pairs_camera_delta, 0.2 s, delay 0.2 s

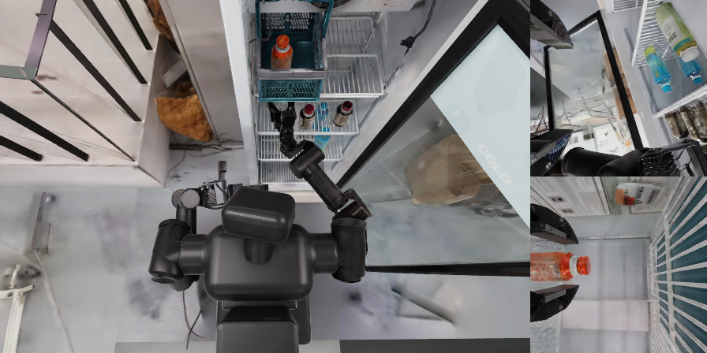R 57 -346 1109, -12 -94 31, 99 -11 5, 61. L 7 44 1164, 93 -9 36, 36 -4 -93, 106. Camera 1344, 0 -32 -95

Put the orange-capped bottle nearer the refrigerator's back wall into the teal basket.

R: position x=-6 y=-40 z=+16 rotation rx=-0.5 ry=+0.4 rz=-0.7 grip=+1
